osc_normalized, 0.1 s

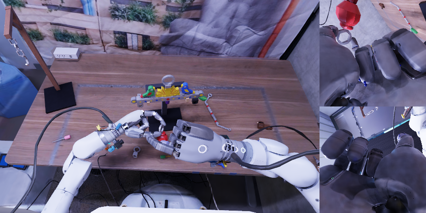R 281 30 379, 52 76 -40, 14 -53 -84, 51, tips -55 -134 242, -51 -195 241, -19 -135 143, 4 -133 146, 21 -137 140. L 391 28 232, -33 -91 -25, 94 -32 -6, 28, tips -80 148 216, -81 187 217, -35 141 113, -14 141 110, 7 145 107. Camera 30 10 881, 58 4 -81, 6 -100 0

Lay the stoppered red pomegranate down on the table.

[0.036, -0.051, 0.051, 0.078, 0.057, -0.050, -0.04, 0.000, 0.000, 0.000, 0.000, 0.000, 0.000, 0.000, 0.000, 0.000, 0.000, 0.000, 0.000, 0.000, 0.000, 0.000, -0.051, -0.034, -0.026, 0.028, -0.090, -0.038, 1.00, 0.000, 0.000, 0.000, 0.000, 0.000, 0.000, 0.000, 0.000, 0.000, 0.000, 0.000, 0.000, 0.000, 0.000, 0.000]
